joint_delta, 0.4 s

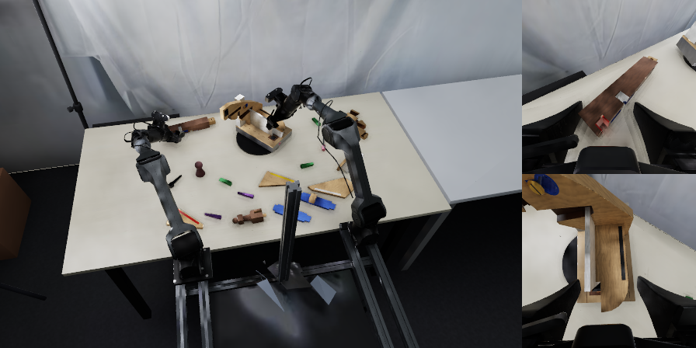R joints 14 136 -116 19 54 -33, 530 -105 109, 34 32 -88, 64 -77 -3, 93. L joints 17 158 -127 -68 48 95, 637 327 23, 65 -52 -55, -62 -78 1, 81. Camera -560 166 1146, 62 -12 -78, -18 -98 0

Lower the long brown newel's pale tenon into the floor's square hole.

R500500500500500500499 L493463582474466548496
